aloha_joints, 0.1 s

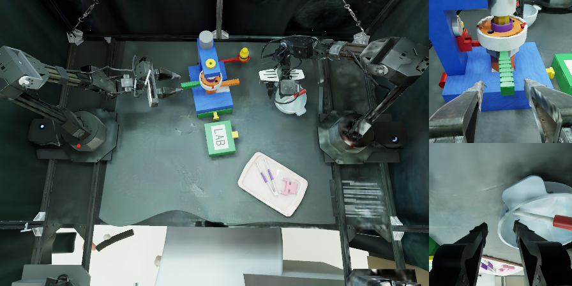R joints -42 8 28 17 70 -141, 147 -214 54, -38 -2 -93, 4 -100 0, 33. L joints 41 -6 68 37 -52 -16, 153 138 129, 19 -95 -25, -98 -20 -1, 41. Camera -300 20 983, 27 -1 -96, 1 -100 1
[0.723, -0.100, 1.184, 0.643, -0.909, -0.271, 0.63, -0.728, 0.131, 0.490, 0.301, 1.219, -2.466, 0.52]

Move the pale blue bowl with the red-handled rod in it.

[0.723, -0.100, 1.184, 0.643, -0.909, -0.271, 0.62, -0.711, 0.143, 0.503, 0.305, 1.197, -2.470, 0.51]
